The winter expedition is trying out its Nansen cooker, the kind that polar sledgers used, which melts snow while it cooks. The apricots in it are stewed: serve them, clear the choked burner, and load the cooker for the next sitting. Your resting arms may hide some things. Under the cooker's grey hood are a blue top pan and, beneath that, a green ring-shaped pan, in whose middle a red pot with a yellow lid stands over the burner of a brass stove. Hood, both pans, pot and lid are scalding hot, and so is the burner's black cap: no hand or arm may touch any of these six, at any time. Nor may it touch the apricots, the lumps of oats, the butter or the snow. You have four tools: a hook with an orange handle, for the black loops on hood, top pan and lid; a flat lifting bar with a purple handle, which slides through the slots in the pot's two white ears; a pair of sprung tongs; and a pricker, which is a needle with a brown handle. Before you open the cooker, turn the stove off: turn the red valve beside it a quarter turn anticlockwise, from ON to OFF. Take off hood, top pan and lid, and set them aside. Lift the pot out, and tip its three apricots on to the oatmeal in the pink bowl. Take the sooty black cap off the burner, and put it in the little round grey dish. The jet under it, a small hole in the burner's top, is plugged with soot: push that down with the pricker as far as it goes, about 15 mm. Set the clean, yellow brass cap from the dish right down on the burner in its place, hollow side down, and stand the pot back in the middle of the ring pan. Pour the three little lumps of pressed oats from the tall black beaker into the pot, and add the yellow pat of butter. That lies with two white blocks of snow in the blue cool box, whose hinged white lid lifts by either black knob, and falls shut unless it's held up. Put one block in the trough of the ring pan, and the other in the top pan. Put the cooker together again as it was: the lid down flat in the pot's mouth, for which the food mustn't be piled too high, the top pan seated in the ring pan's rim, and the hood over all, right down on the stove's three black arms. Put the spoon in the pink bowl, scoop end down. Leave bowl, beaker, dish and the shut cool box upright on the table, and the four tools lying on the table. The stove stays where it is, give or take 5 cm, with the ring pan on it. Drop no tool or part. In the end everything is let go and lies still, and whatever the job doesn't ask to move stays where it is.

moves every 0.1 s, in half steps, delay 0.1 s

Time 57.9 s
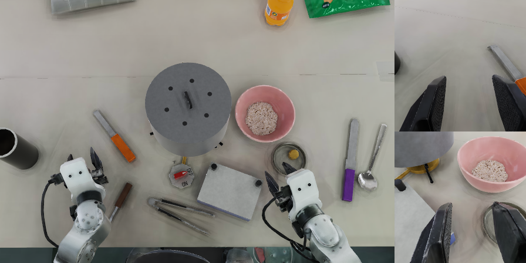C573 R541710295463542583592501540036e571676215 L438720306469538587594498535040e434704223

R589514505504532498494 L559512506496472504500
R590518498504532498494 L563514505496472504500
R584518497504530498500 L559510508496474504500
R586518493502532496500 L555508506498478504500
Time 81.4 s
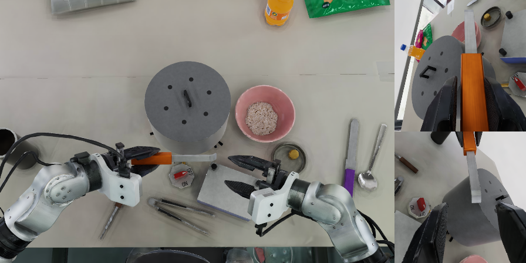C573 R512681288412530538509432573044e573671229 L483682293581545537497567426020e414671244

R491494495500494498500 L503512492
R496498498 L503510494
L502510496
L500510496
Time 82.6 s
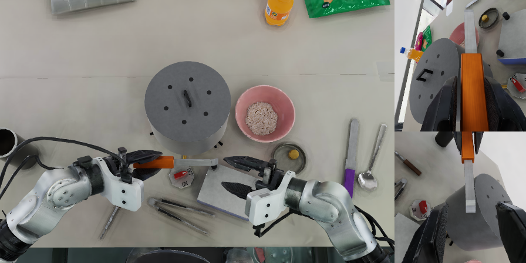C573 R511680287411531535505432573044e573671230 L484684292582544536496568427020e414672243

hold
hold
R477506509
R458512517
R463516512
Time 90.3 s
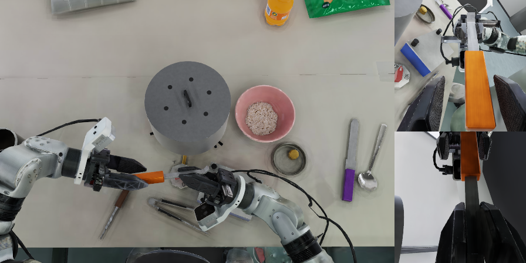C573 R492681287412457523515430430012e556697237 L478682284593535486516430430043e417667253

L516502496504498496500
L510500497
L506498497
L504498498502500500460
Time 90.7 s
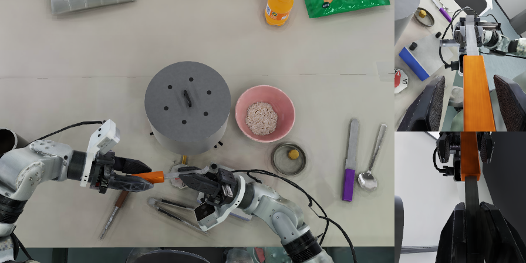C573 R492681287412457523515430430012e556697237 L480683284593534488516431430043e417668253

L502500498500500500460
L502500498500500500474
L500500500500500500481
L500500500500500502481
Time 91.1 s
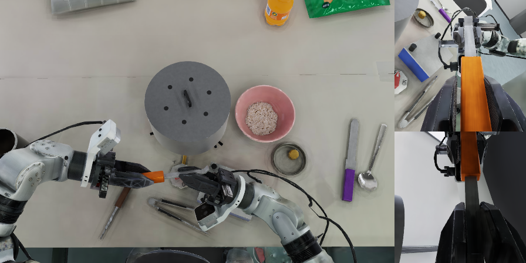C573 R492681287412458523515430430012e556697237 L480682284593533488516431430020e417668253

L500500500500500500481
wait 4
R500500500500500500525
R500500500500500500525
R500502500500502498518
R500502502
hold
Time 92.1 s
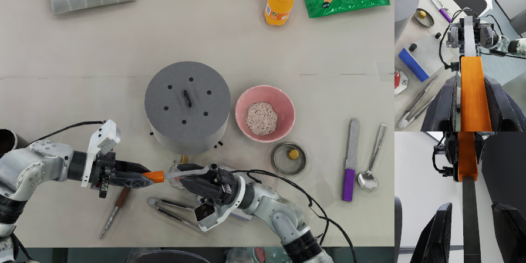C573 R492681287413457523516431430036e556697237 L480682284593534488516431430020e417668253

hold
hold
R528514495
R553526488
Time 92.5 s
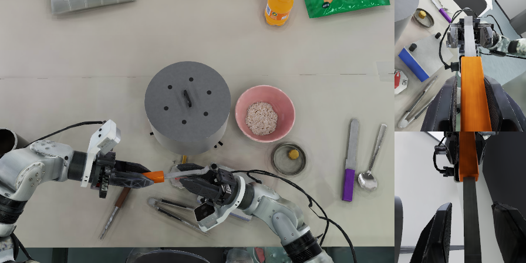C573 R492681287413457523515430430036e557697236 L480682284593533488516431430020e417668253

R553526488
R557516490498502502500
R567508489495502507500
R575506490493504509500
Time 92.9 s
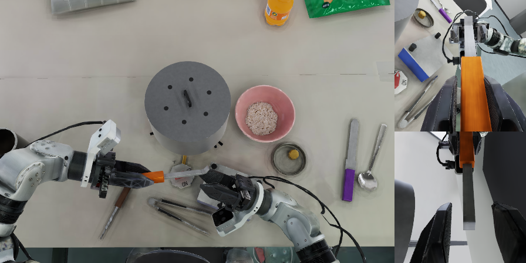C573 R502685284413457525515430430036e560695232 L480682284593533488516431430020e417668253

R571478502488510517500
R566458513484516524500
R552452515486514524500
R552452519485516526500 L494498515511498505490e503508508
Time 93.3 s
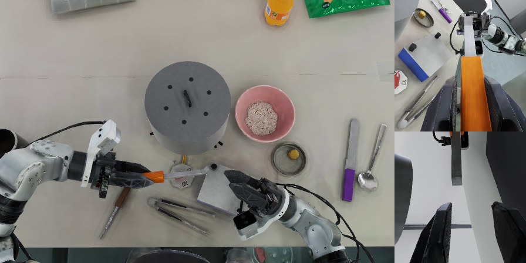C573 R514682285419451534517426434036e564691227 L480682284593533488515431430020e417669253

R561452522483520526500 L487494532519496510490e505504510
R546464517486516520500 L487494530517494510490
R548466519486516522500 L480494540523492512490
R555470524483520526500 L477496549530492515490
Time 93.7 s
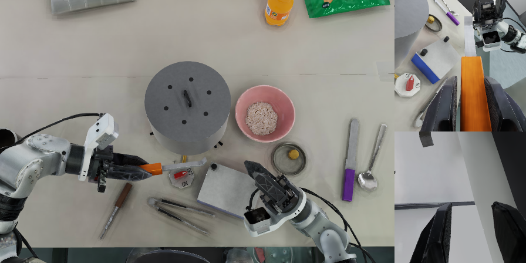C573 R523675288431445547520423439036e566689224 L479681288592538492519438424020e418669255

R567474529479526532500 L474494561540490520490
R570476531479528532500 L474496559541490522490
R572486531479528532500 L472496555541492524490
R571492527479526532500 L470496556541492524490
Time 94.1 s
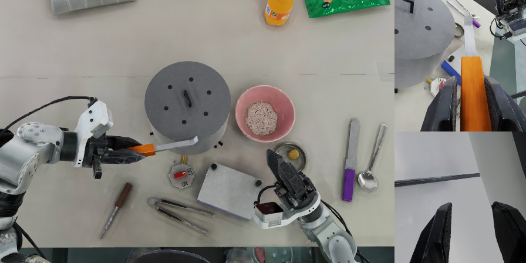C573 R533671293449441563526420446036e566689220 L475680297588547505527458413020e418667256

R571502525477526533500 L468496556541494526490
R569508521477526533500 L468496556539494526490
R568516517478524535500 L468496558539494528490
R568520515478524535500 L470500558537494528490
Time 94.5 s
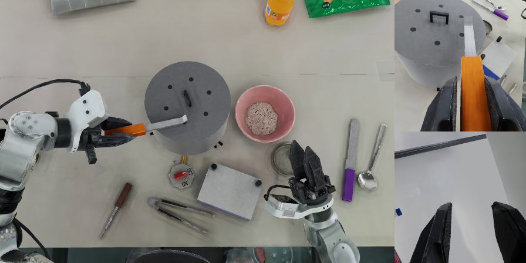C573 R545672298472443578533419453036e565690217 L471680306580556520534484407020e419665258

R566528511476522535500 L487516546526496519490
R563532507476520535500 L504532534515498510490
R561538504476518535500 L508524519507498505490
R560540500476518535500 L501508512504498504490
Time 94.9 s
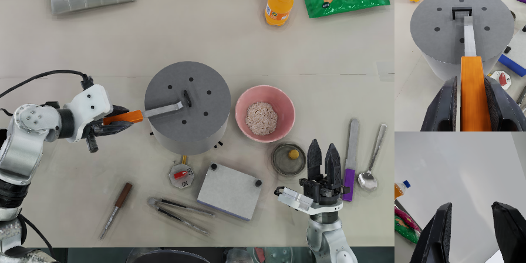C573 R557678300495452588545420460036e563691214 L470683312575560528535499406020e420666259

R556544496474516535500 L497500506
R554546494474516535500 L497496506
R551550492476514537500 L498494504
R549552489476514537500 L498496504
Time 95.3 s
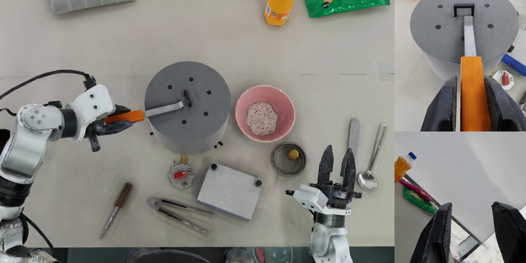C573 R566686299513468594558426467036e562691210 L470684313574561528536500407020e421667260

R547554487476512537500 L498496502
R545556485474510537500 L498496504
R538554484476508539500 L498498502
R538556480476508539500
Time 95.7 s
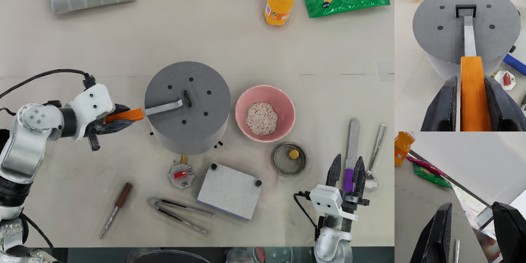C573 R574696297524488596572436473036e561690207 L470683313574561529536501407020e421667260

R534556480478508541500
R532556480478508541500
R530556481480506540494
R528556479480506540494
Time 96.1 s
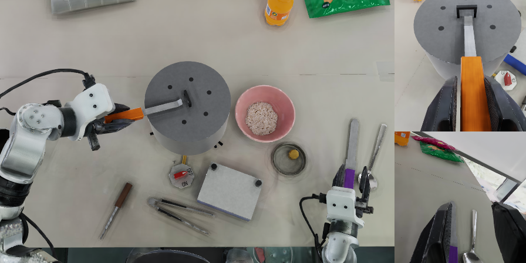C573 R579706294529507595586453478035e561689205 L469683313574561529536501407020e421667260

R524552479482504542500
R520548482482504540500
R517534486487504528500
R513528487490502523500
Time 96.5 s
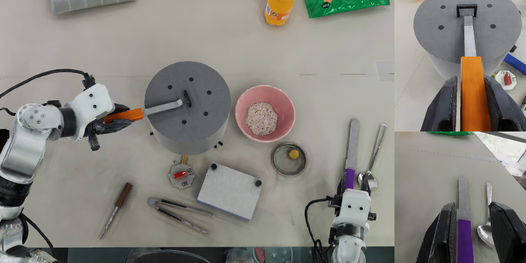C573 R582714291527524593595474480031e561689205 L469684313574561529536501407020e421667260

R511524489492500521500
R513522491492502521500
R511520491494502517500
R509516493494500517500
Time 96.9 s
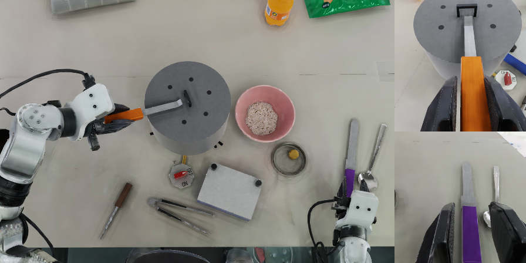C573 R582719290523532592597487480031e561689205 L469684313574561529536501407020e420667260

R509516493496500517500
R509518493494500519500
R509514493495502513500
R509510493497502506500
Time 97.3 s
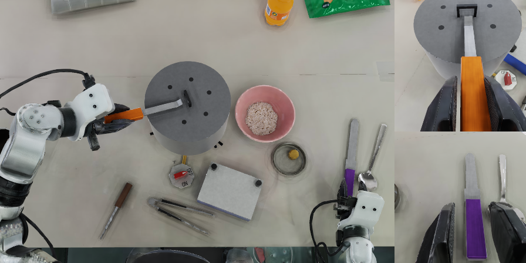C573 R582722290518536591598498481031e562689205 L469684313574561529536501407020e420667260

R510502495
R510500495
R508500495
R508498495
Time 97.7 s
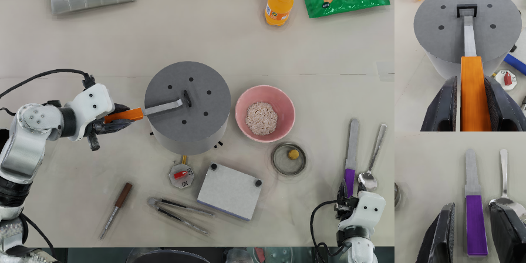C573 R583722290518537591598501481031e562689205 L469684313574561529536501407020e420667260

R506500495
R504500498
hold
hold
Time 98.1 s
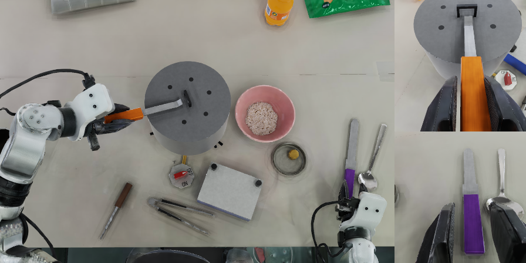C573 R583722289518537591598500480031e562689205 L469684313574561529536501407020e420667260

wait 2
L504502504
L509504505502500502490
L517502506
L521502508
L527500509
L527502509
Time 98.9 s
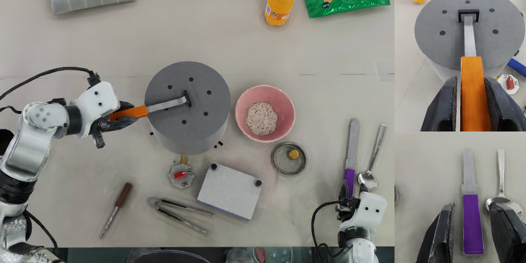C573 R583722289519537591598500480031e562689205 L472683315574560530536502407020e422667261

L519502506
L508502503
L504494502
L504486502
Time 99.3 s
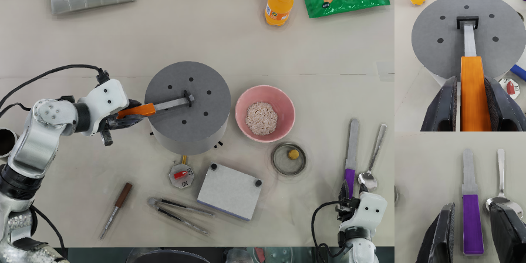C573 R583722289519537591598500480031e562689205 L475683316574561530536502407020e423667264

L504476500
L502470500
L502478500
L502488500
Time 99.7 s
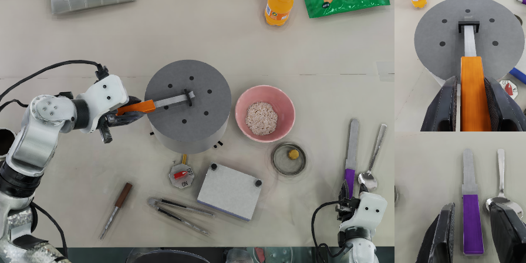C573 R583722289519537591598500480031e562689205 L475679316573561530536503407020e424666265

L502498500
L502496500
L502496500
L502496500
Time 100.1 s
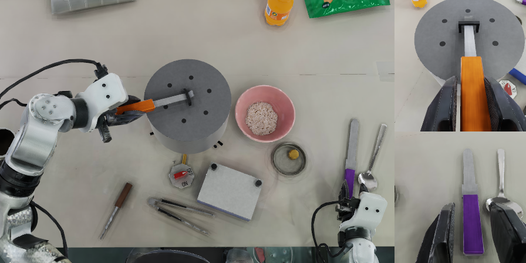C573 R583722289519537591598500480031e562689205 L475679316573561530537502407020e424665265

L502496502
L502496502
hold
hold
hold
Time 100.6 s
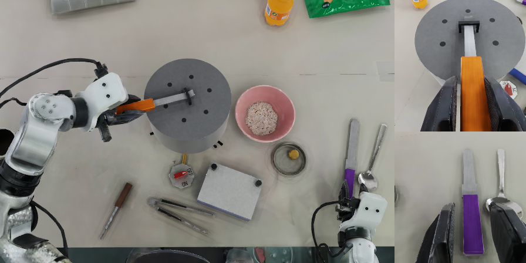C573 R583722289519537591598500480031e562689205 L475679316573561530536503407020e424665265

L500474498501500494490
L500450498503500492490
L498422498503500488490
L498410496502500484490
L492416497500498486490
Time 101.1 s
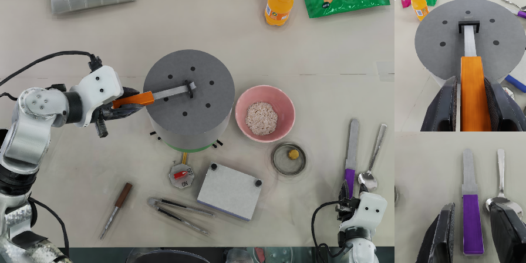C573 R583722289519537591598500480031e562689205 L476668316577556532535504407020e425661266

L488428497499496486490
L478450502499490490490
L469470507497484494490
L455488511498478498490
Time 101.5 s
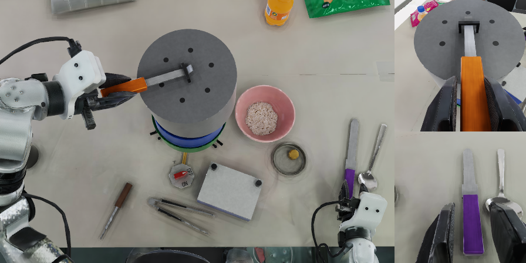C573 R583722289519537591598500480031e562689205 L474655316580549535538503408020e426656266

L445494512498474498490
L431500515498466498490
L424504520498462498490
L449504514498474498490
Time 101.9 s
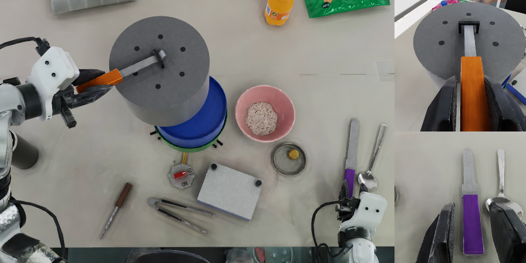C573 R583722289519537591598500480031e562689205 L463653319572549549554503416020e423655263

L451502513498474498490
L439502517498468498490
L445504514498472498490
L444508518498470498490
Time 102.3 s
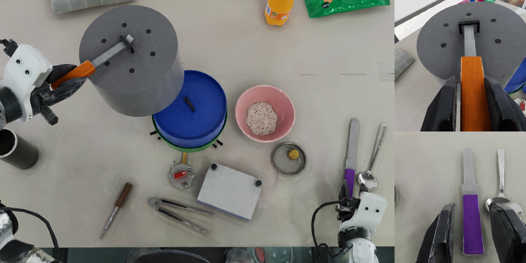C573 R583722289519537591598500480031e562689205 L452653322562549561569503427020e421655259

L434510523498464498490
L447508516496472498490
L448518518498470498490
L438528525498466500490
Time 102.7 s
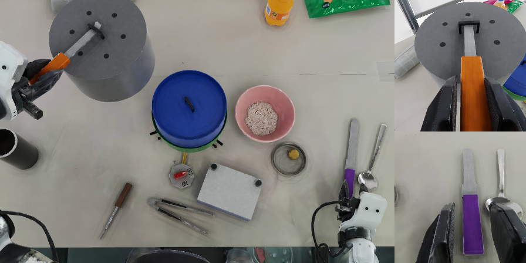C573 R583722289519537591598500480031e562689205 L443654325550548571581503441020e420655258

L448524520498470498490
L454522521502472498490
L448536524500470498490
L454534521500474500490
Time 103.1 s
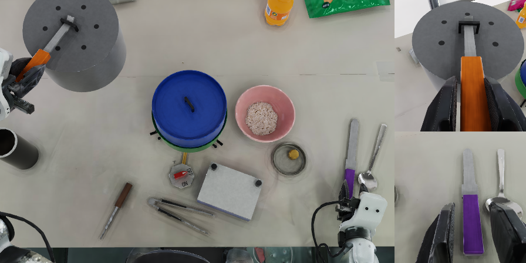C573 R583722289519537591598500480031e562689205 L432660329535550579591502458020e419657257

L454526525504474500490
L449532530504470500490
L455532527502472498490
L453530527504472498490
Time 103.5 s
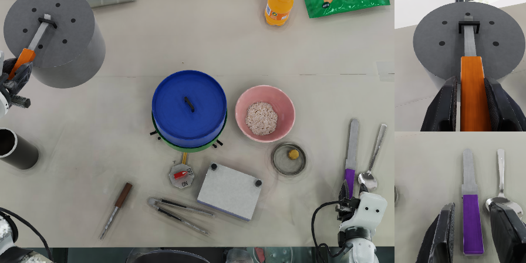C573 R583722289519537591598500480031e562689205 L423667334520550584597502475020e419662257

L447532530504470500490
L449540530500470502490
L453538527500474502490
L462548520494480505490
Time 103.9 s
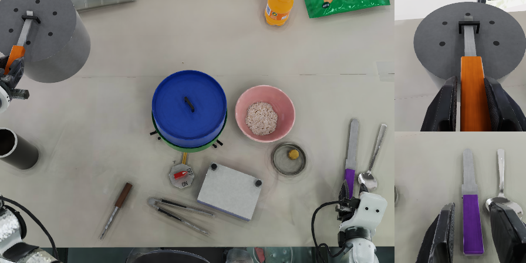C573 R583722289519537591598500480031e562689205 L416674339507550586600500492020e421665260

L473556515492486505490
L485566508487492505490
L490562503487498505490
L492554503488500505490
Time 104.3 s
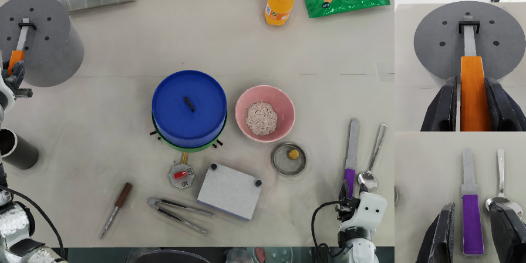C573 R583722289519537591598500480031e562689205 L412684342500555584600500500020e422669262

L494538501492500505490
L498532500494500505490
L498526500494500505490
L498524500494502503490
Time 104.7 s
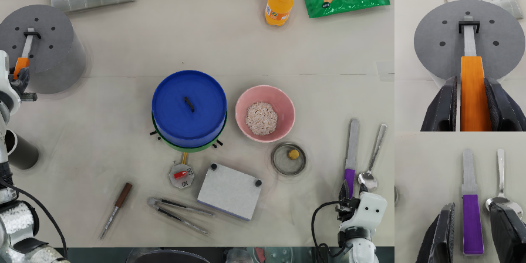C573 R583722289519537591598500480031e562689205 L412692342499559581600501500020e423670263

L496520500
L498510500
L500508502
L500512500
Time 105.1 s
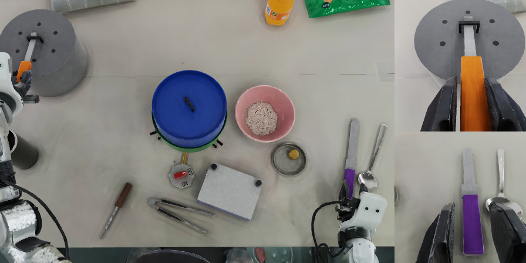C573 R583722289519537591598500480031e562689205 L411695342499561580600500500020e424671263

L500514500
L500514500
L502512498
L500508498
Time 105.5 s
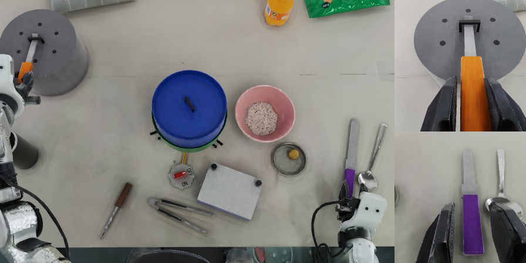C573 R583722289519537591598500480031e562689205 L412697343500560580600501500020e424672263

L500506496
L500506496
L500506496
L500504496
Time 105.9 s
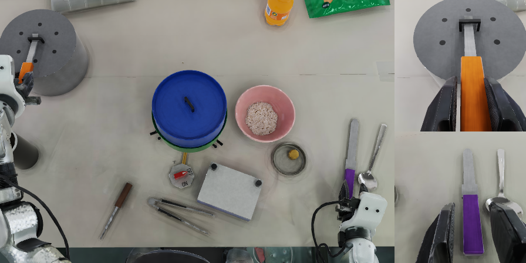C573 R583722289519537591598500480031e562689205 L411698342499560580600501500020e424673263

hold
hold
hold
hold
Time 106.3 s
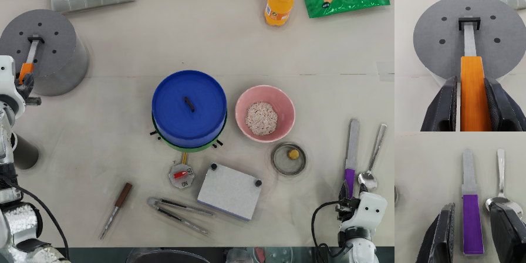C573 R583722289519537591598500480031e562689205 L411698342499560580600502499020e423673263

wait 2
L500502484498500500490
L502502466496500502490
L507492469
L510490479
